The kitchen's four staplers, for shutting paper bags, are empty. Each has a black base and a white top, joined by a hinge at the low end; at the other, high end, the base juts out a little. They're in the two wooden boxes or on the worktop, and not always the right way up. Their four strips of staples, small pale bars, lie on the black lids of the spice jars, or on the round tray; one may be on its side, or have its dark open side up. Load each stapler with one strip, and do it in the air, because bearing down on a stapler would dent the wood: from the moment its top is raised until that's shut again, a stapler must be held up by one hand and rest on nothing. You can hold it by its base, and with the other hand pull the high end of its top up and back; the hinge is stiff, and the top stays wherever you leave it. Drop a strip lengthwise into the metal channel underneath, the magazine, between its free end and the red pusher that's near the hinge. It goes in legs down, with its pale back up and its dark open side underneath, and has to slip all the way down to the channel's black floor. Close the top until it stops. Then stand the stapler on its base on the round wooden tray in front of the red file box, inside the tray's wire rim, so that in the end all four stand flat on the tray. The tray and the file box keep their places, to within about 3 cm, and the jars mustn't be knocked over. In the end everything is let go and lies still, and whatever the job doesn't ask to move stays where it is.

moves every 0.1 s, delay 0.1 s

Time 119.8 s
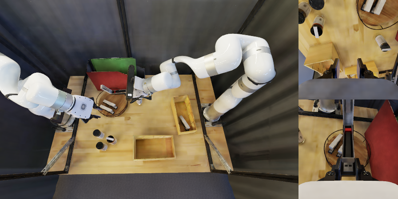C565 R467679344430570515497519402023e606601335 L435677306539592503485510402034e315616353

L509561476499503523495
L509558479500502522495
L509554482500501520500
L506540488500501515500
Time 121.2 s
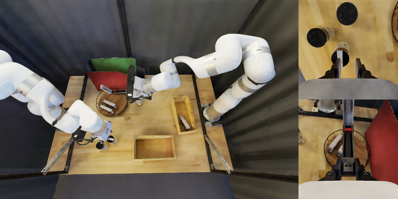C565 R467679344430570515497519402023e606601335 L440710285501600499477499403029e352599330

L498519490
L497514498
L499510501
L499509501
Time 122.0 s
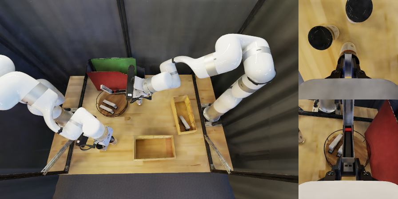C565 R467679344430570515497519402023e606601335 L439718283500600500478500403012e356599324

L499500500500500500489
L500500500500500500489
L500491500
L500481500
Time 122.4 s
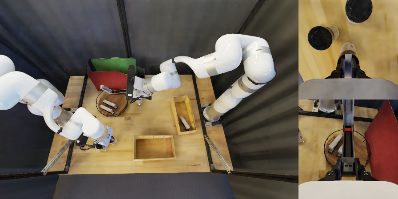C565 R467679344430570515497519402023e606601335 L438717283499600501477500403012e355599326

L503465500
L504453502499499498490
L512447516501497492490
L517447530502496489490
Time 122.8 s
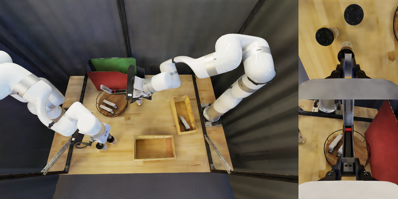C565 R467679344430570515497519402023e606601335 L440700288503600503480504402012e349600333

L518450537502495488490
L520452541503495486490
L519454542504495486490
L519454543504494486490
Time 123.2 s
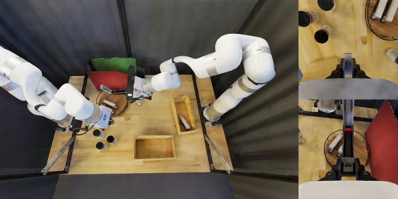C565 R467679344430570515497519402023e606601335 L448681306521597510489513401012e338603342

L517458546503495488490
L515462550502496489490
L510473556501497493490
L505483559500498497490
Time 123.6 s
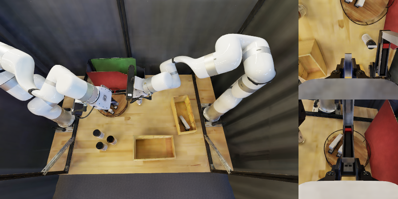C565 R467679344430570515497519402023e606601335 L455666327535592516495519402012e330605346

L505497546
L507507532
L505513517
L504515508
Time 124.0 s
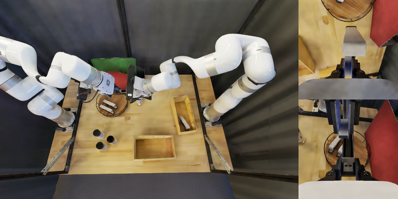C565 R467679344430570515497519402023e606601335 L457667342536592516498518402012e328607348

L502509502
L500504501
hold
hold
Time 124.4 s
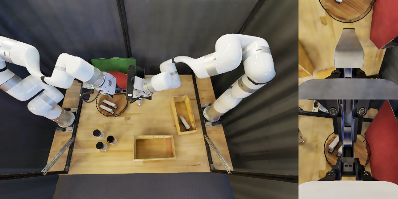C565 R467679344430570515497519402023e606601335 L458669342535592516498518402012e329606348

L501501500
L501502500
L501503501
L501503501
L500503500
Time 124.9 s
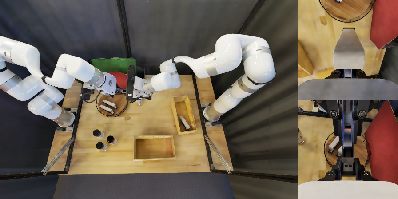C565 R467679344430570515497519402023e606601335 L458670343535592516498518402012e329606347

L501503500
L501503500
L501503501
L500500500
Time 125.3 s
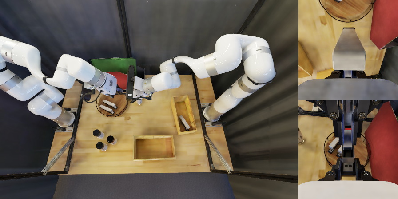C565 R467680344430570515497519402023e606601335 L458671343536592516498518402012e329606347

L500500500
hold
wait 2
L500501500500500500514
L500501500500500500510
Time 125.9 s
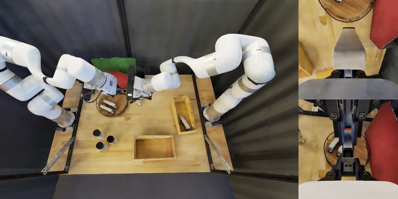C565 R467679344430570515497518402023e606601335 L458670343536592516498518402013e329606347

L500501500500500500508
hold
hold
hold
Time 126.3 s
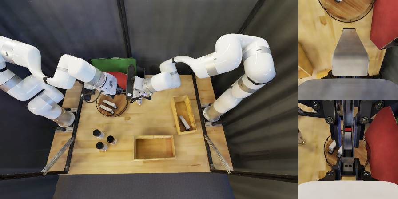C565 R467679344430570515497519402023e606601335 L458671343535592516498518402021e329606347

hold
L499490498
L497480497
L494464493500500499495
L489454492500500499495
L478452491499501498490
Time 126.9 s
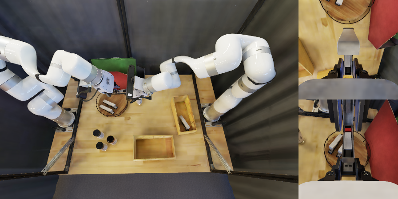C565 R467679344430570515497519402023e606601335 L454659341533593517498519402017e326608349

L468455492499501498492
L456476496500501498495
L448495499
L454513501
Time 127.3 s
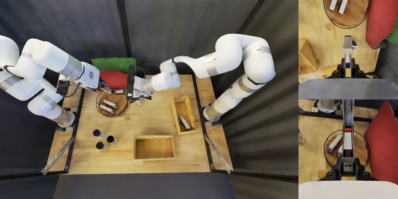C565 R467679344430570515497519402023e606601335 L436650340534593516498518402009e315615352

L466519503
L481522504
L495519503
L499511501
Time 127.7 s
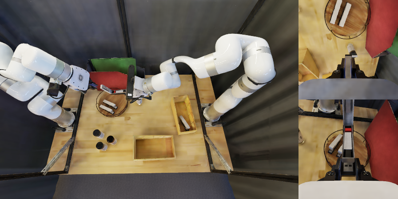C565 R467679344430570515497519402023e606601335 L428658341535592516497518402009e305623356

L499503500
hold
hold
L510502501
L520504501
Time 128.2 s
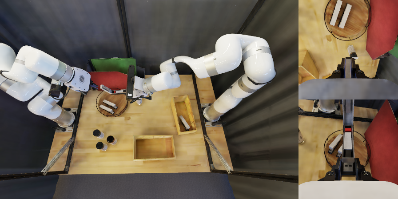C565 R467679344430570515497519402023e606601335 L430659341536592516497518402009e306622356

L530500499
L537493498
L541499500
L542507501
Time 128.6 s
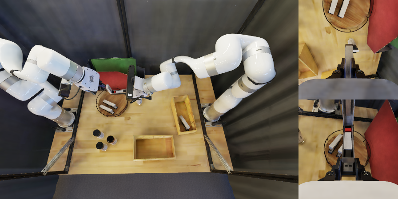C565 R467679344430570515497519402023e606601335 L444657340536592516497518402009e317614353

L536516504
L530521505
L520520505
L512516504
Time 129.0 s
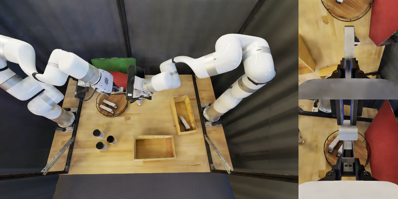C565 R467679344430570515497519402023e606601335 L457664341536592516497518402009e328607350

L507511503
L505510502
L502506501
R499498500 L500504501
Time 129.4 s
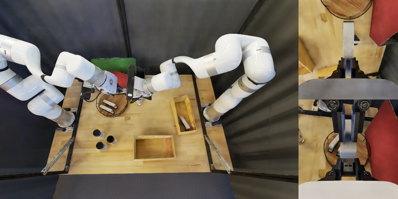C565 R468680344431570515497518402023e606601335 L460667342536592516497518402009e330606348

R498497499 L497499500500500501518
R499497499 L494495499500499501519
R499497499 L493496499500500500520
L494498499500500499511
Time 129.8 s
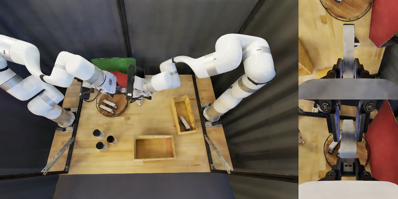C565 R467678344430569515497519402023e606601335 L458666342535592516498518402029e330606349

R501503501 L494502500500500501508
R501502501 L496503500500500503500
L498506501500498508500
L499509502500498513500
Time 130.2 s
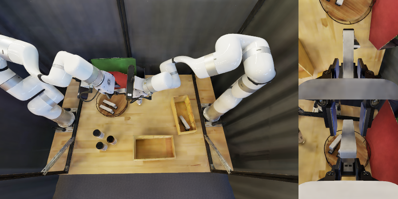C565 R467679344430570515497518402023e606601335 L456668342529594516498517402036e330606348

L504516504501498508500
L507522506
L503523505
L502520504
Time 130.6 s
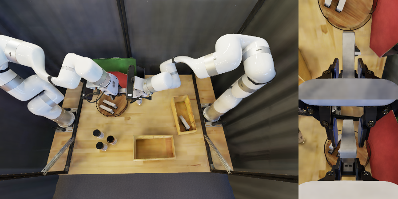C565 R467679344430570515497518402023e606601335 L458675343523596517498518402036e336604345

L501511502500500501464
L499504501500500501464
L500500500500500500476
L500500500500500500479
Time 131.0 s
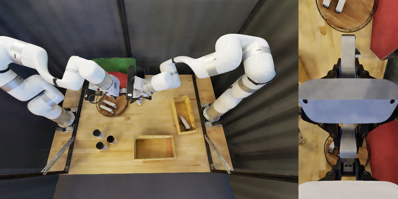C565 R467679344430570515497518402023e606601335 L458678344522596517498518402023e337603344

L500500500500500500478
L500500500500500500478
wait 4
R500500500500500500539
R500500500500500500539
R500500500500500500532
R500500499500499500513
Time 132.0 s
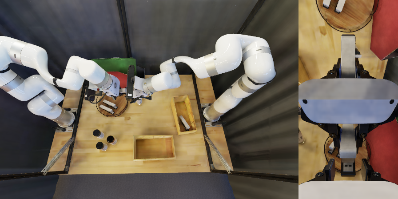C565 R467679344430570515497519402058e606601335 L458678344522596517498518402023e337603344

hold
hold
hold
hold
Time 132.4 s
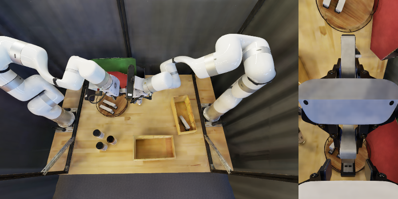C565 R467679344430570515498518402060e609601333 L458678344522596517498518402023e336604345

R508492498 L489503501
R516484497 L478505501
R532476493500502499500 L472508502498491499490
R544472492498505498500 L471511503497481499490
R552486491495513496500 L480511504497476499490
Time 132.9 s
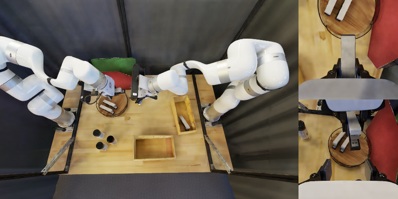C565 R479671339432572514496516401060e621602323 L447681346519596518515516402023e330605346

R558506491491521492500 L491510504497473498490
R560516484490520489493 L494510505497471498490
R558516482490520490493 L494511506496471499490
R557517483490521490491 L495510506496472499490
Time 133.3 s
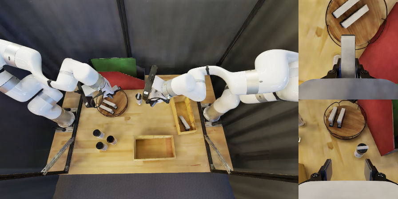C565 R505677334451585521464502407055e640607313 L443686348513597520557509418023e329605343

R557518483489521489494 L495510507497471498490
R556518484489521490493 L495510506497471498490
R556518484489521490495 L494511505496471499490
R557519484489521489493 L494511506496471499490
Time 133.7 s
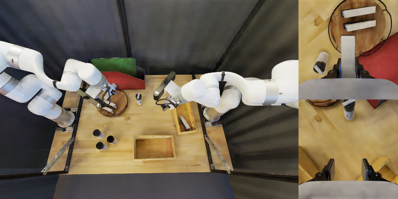C565 R531686327474595517435496425046e654614308 L441690351507598519588503453023e331603339

R557519484489521489495 L495510507497471499490
R556522485489521490494 L495510506497471499490
R554524486489521490500 L495510506497471498490
R541538490492515492500 L495510506496471498490
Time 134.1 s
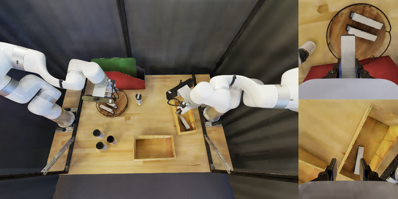C565 R556696319496600505413498452040e663621307 L438694354502599515600498499023e334601335

R528551493495510495500 L494510506496471499490
R519558498498506496500 L494511507496471499490
R508557502 L494511507496471498490
R506544501 L494511507496471499490
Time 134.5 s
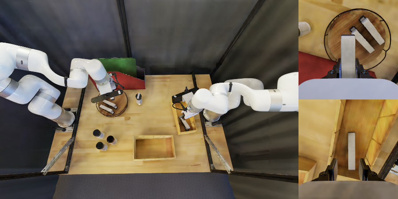C565 R562717317498600500408498460039e665622309 L436698356499600509590497544023e336601333

R507531501 L494511506496471499490
R503515500 L494512507497470498490
R503505500 L493513507496471498490
L494532505496477499490
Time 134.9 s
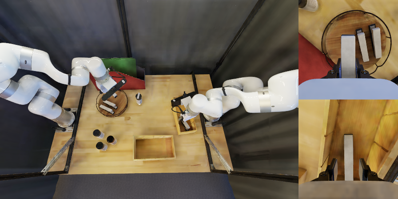C565 R564725318500600501408500460039e661618310 L434703359500600502560498580023e339600332

L495549504498482500490
L491555501499491503490
L494551500
L495544500
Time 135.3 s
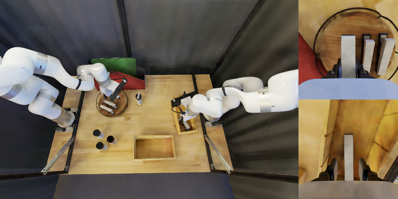C565 R563725318500600501408500460039e661618310 L434723360502600500547499588023e349600330

L494538501
L495529501
L496522500
L498516500
